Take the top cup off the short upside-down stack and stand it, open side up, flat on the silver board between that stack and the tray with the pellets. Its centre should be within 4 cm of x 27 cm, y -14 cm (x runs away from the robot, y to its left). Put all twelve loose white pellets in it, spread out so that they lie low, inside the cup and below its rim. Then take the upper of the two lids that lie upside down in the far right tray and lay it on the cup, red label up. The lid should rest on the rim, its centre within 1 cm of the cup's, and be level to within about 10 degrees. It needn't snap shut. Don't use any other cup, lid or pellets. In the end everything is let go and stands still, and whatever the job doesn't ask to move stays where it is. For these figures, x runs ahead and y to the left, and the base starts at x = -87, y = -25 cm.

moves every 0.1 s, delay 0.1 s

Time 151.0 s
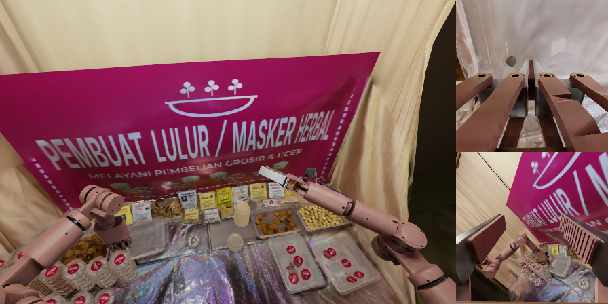C539 R518592348413487547529565571068e618624254 L403703348501600500595499530000e390619285 E500539

L499499502
hold
L500501501
L500502501
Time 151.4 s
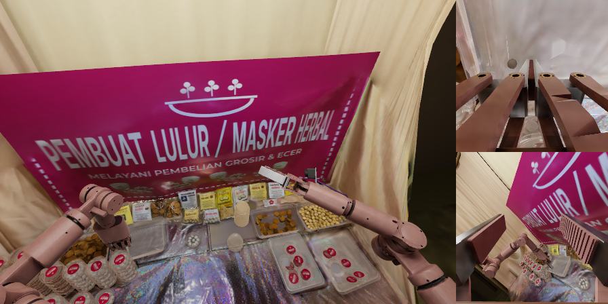C539 R518592348413487547529565571068e618624254 L403703349501600500595499530000e390619286 E500539

L500500500
L500500500
L500500500
L500499499
L500498499
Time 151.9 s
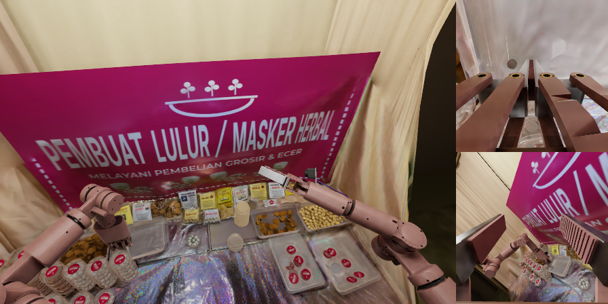C539 R518592348413487547529565571068e618624254 L403703349501600500595499530000e390619286 E500539

hold
hold
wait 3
L500490500500500500523
L500480500499500500523
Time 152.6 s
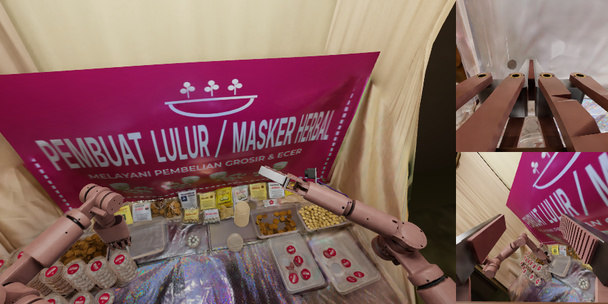C539 R518592348413487547529565571068e618624254 L403702349501600500595499530002e389619286 E500539

L487476506500500500518
L474475513
L481485509
L495495504
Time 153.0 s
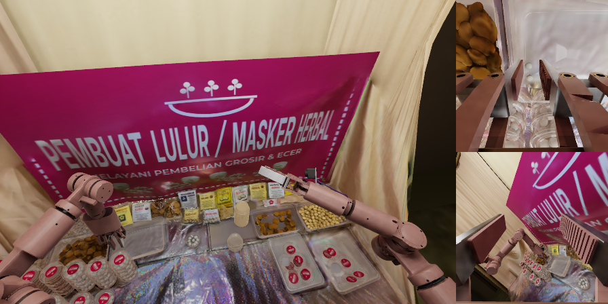C539 R518592348413487547529565571068e618624254 L396693351500600500595500530021e387617288 E500539

hold
hold
L503500492498501499500e501501499
L509500476494502498500e504503494
L511500473494502498500e504504493
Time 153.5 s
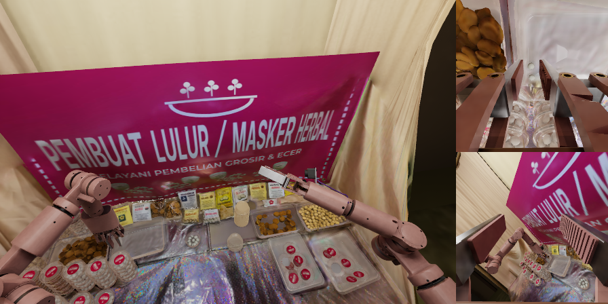C539 R518592348413487547529565571068e618624254 L396692349501600498596500529021e386617289 E500539

L506500486497501499500e502502496
L501500497
hold
hold
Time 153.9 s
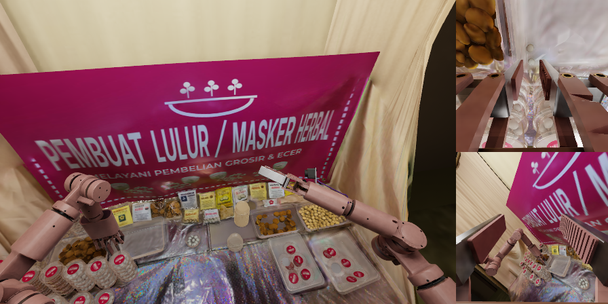C539 R518592348413487547529565571068e618624254 L398692344502600494596500528021e387618287 E500539

hold
L501501498500499500495
L502502497500499500495
L501505498500500500490
L500506500500500500491
L500505500500500500492
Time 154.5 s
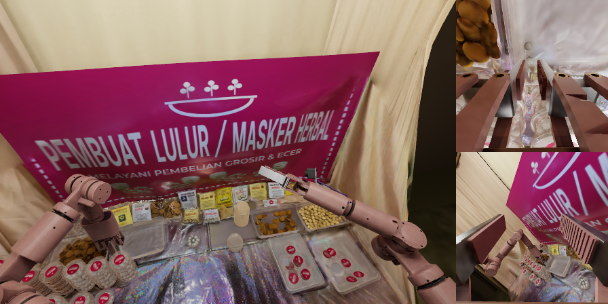C539 R518592348413487547529565571068e618624254 L399693343503600493596499528013e387619286 E500539

L500505500500500500494
L500504500500500500495
L500504500500500500495
L500504500
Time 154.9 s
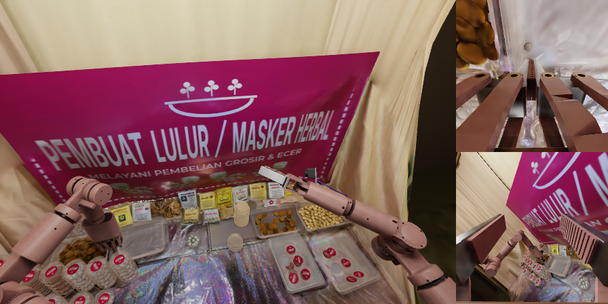C539 R518592348413487547529565571068e618624254 L399695343503600493596499529000e387619286 E500539

L499503499
L499503499
L500503500500500500505
L500503500
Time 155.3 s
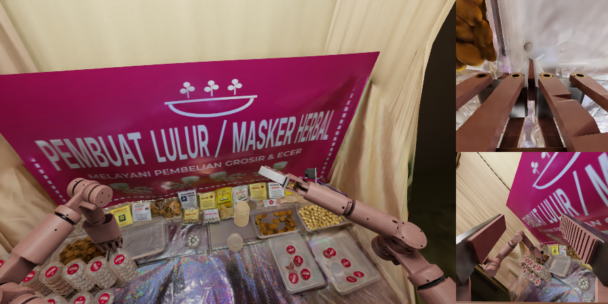C539 R518592348413487547529565571068e618624254 L399696343503600493596499529000e387619285 E500539

L500502500
L500502500
L500503500
L500503500
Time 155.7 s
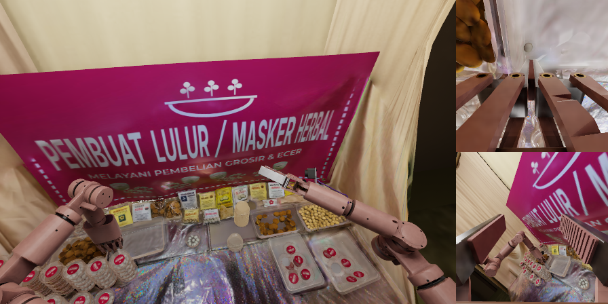C539 R518592348413487547529565571068e618624254 L399697343503600493596499529000e387619285 E500539

L500503500
L500503500
L500502500
L500501500
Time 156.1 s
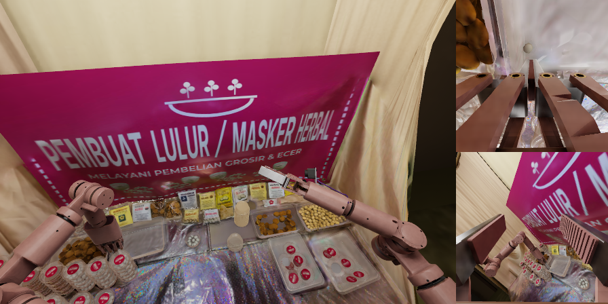C539 R518592348413487547529565571068e618624254 L399699343503600493596499529000e387619285 E500539

hold
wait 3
L500502500
L500503500
L500503500
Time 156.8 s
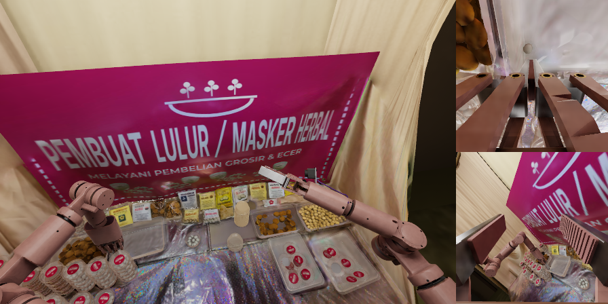C539 R518592348413487547529565571068e618624254 L399699343503600493596499529000e387619285 E500539

L500502500
L500502500
L500502500499501500500
L500502500
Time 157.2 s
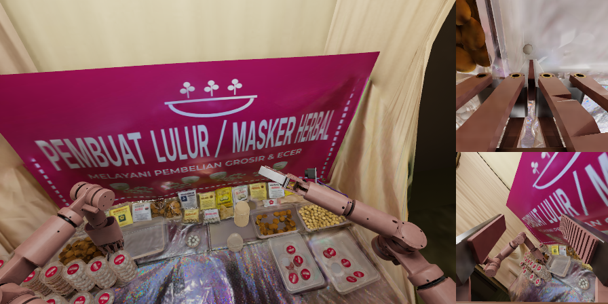C539 R518592348413487547529565571068e618624254 L399700343502600493596500528000e387619285 E500539

L500500500
L500500500
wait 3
L501500501
L502500501
L502500501
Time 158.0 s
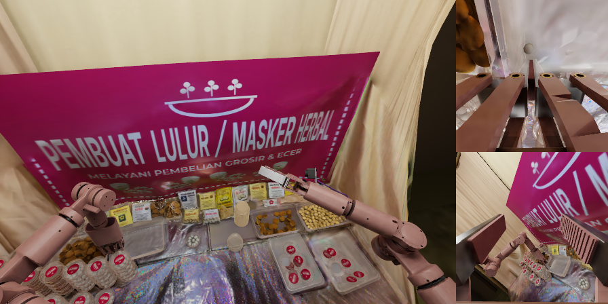C539 R518592348413487547529565571068e618624254 L399701343502600492596500528000e387619286 E500539

L502500502
L503500502
L502500501
L502500501
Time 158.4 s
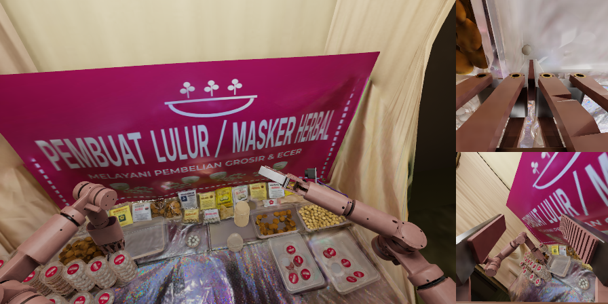C539 R518592348413487547529565571068e618624254 L399701343502600492596500527000e388618286 E500539

L502500502
L503500502
L503500502
L502499502
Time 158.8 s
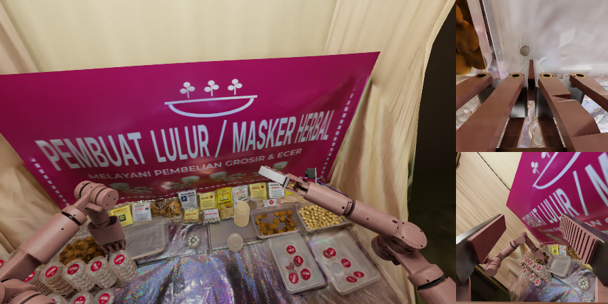C539 R518592348413487547529565571068e618624254 L400701344502600492596501527000e388618287 E500539

hold
hold
L501502500
L501503500
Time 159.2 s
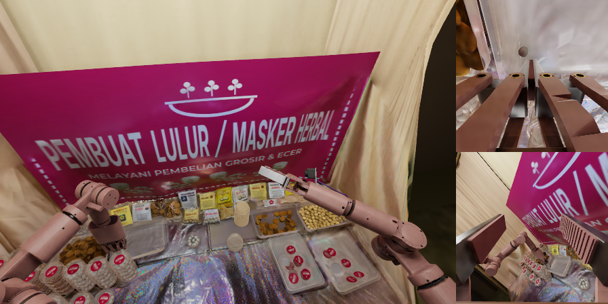C539 R518592348413487547529565571068e618624254 L400701344502600492596500527000e388618287 E500539

L500500500
L500500500
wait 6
L501500501
L502500501
L503500501
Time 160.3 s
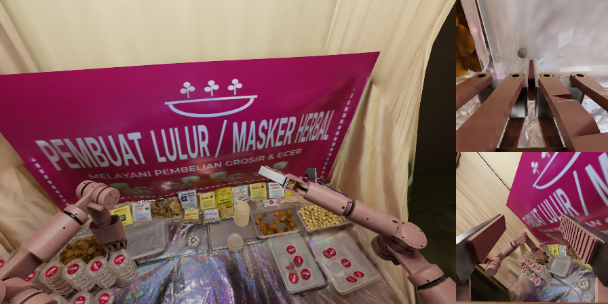C539 R518592348413487547529565571068e618624254 L401701345502600493596500527000e389618288 E500539

L503499502
L503499502
L502499502
L502499501
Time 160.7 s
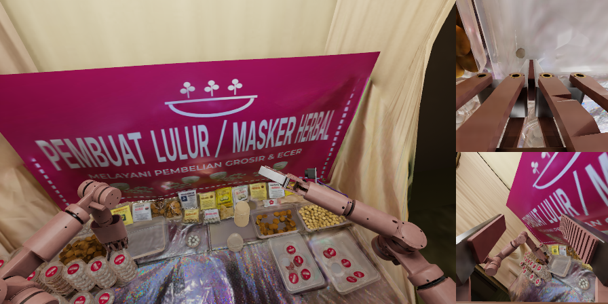C539 R518592348413487547529565571068e618624254 L402701345502600493596501527000e389618288 E500539

L502499501
L503500502
L503500502
L502500502
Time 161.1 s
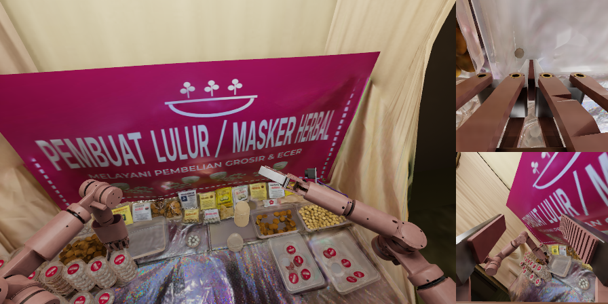C539 R518592348413487547529565571068e618624254 L402701345502600492596501528000e390617289 E500539

hold
hold
hold
L500499500
L500500500
L500500500
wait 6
L500490500500500500523
L500480500501500500523
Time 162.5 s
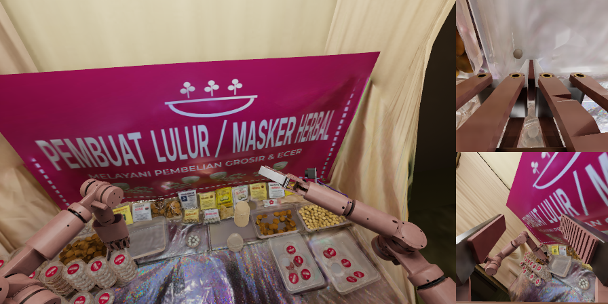C539 R518592348413487547529565571068e618624254 L403700346502600492596501528002e390617289 E500539

L499479498501499500517
L498482495
L499491497
hold
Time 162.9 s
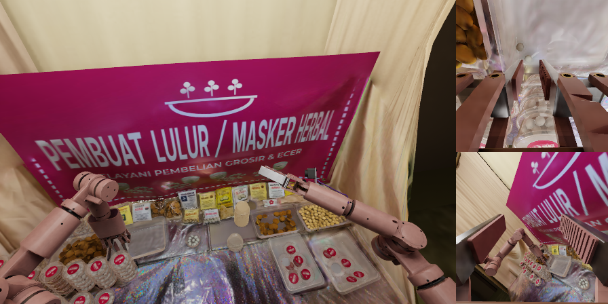C539 R518592348413487547529565571068e618624254 L403692345502600493596500528021e390618288 E500539

hold
hold
L499505500499499500500e499499502
L499514500496495499500e498496507
L498520499494492498500e497493511
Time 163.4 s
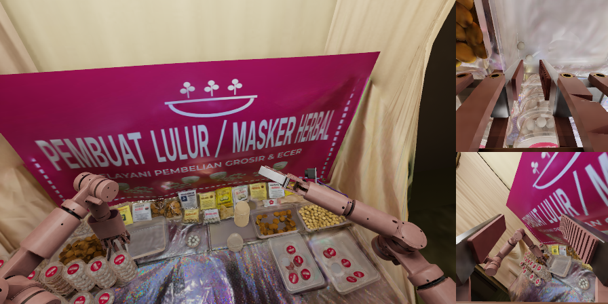C539 R518592348413487547529565571068e618624254 L403694344502600491595500530021e390617289 E500539

L498516500496494498500e497495509
L499506500498498499500e499498504
hold
hold
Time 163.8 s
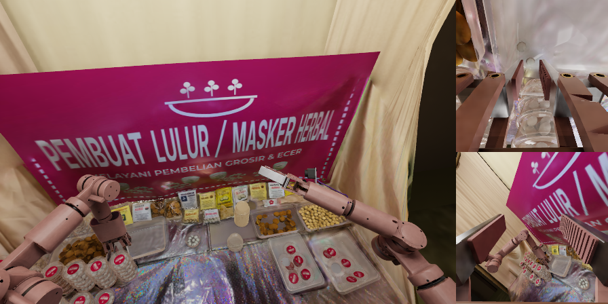C539 R518592348413487547529565571068e618624254 L403699344505599487593500536021e389616292 E500539

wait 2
L500501500
L500502501
L501503501
L501503501501499500500
L500502501
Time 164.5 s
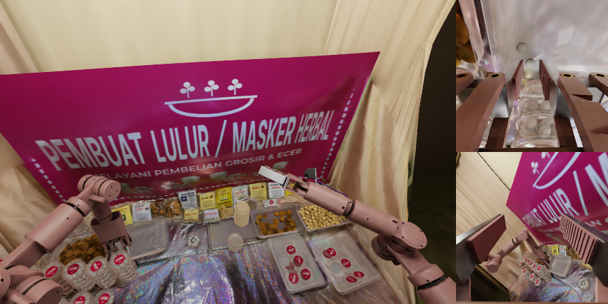C539 R518592348413487547529565571068e618624254 L403700344505599487593500537021e389615292 E500539

L500501501
L500502500
L500503500
L500503500
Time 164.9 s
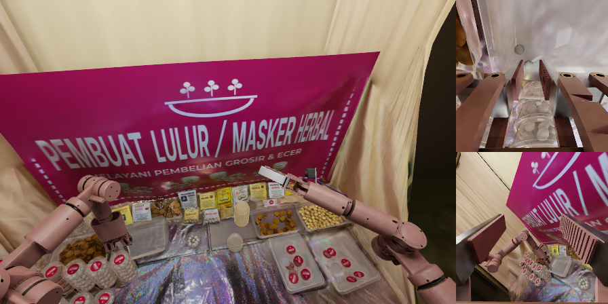C539 R518592348413487547529565571068e618624254 L403700345506599487593499537021e389616292 E500539

L500503500
L500503501
L500503501
L500502500
